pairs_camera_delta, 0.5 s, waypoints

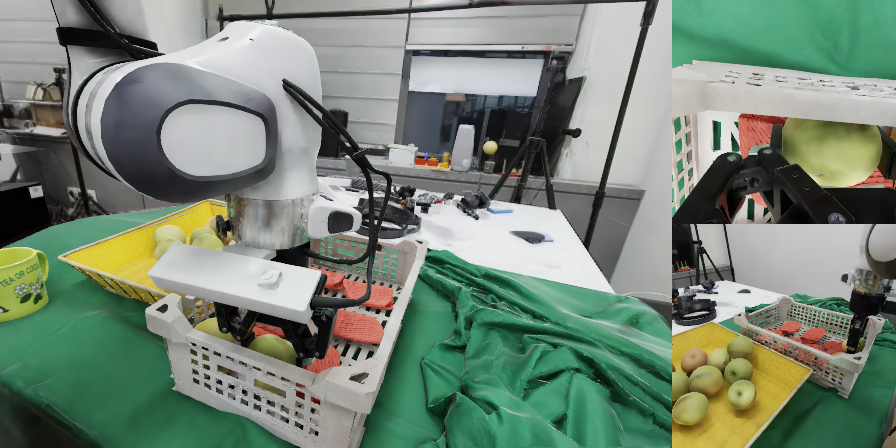R -73 168 389, -6 94 34, -96 -15 24, 65. Camera 357, 5 -94 -34

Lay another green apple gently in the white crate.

position x=+2 y=+0 z=+3 rotation rx=+0.2 ry=-0.2 rz=-0.1 grip=-34
